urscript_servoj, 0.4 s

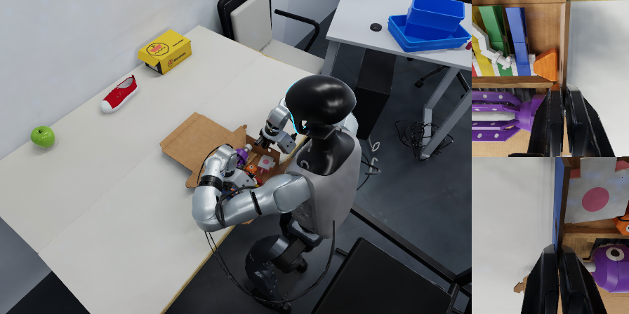R joints -65 -58 60 -35 -31 -15 86, 216 -94 65, 20 -1 -98, -4 100 -2, 2. L joints -64 64 -57 -24 15 -26 -86, 206 122 65, -1 1 -100, -4 100 1, 2. Camera -145 516 958, 37 -46 -81, -78 -63 0
servoj([-1.1347, -1.0070, 1.0498, -0.6155, -0.5394, -0.2628, 1.5094]) # right
rq_move(247) # right
servoj([-1.1208, 1.1250, -0.9974, -0.4190, 0.2674, -0.4618, -1.4937]) # left
rq_move(247) # left

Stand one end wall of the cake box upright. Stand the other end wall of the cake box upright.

servoj([-1.2099, -1.0237, 1.1577, -0.6247, -0.5465, -0.1880, 1.4598]) # right
rq_move(186) # right
servoj([-1.1599, 1.1299, -1.0569, -0.4232, 0.2763, -0.4365, -1.4551]) # left
rq_move(185) # left
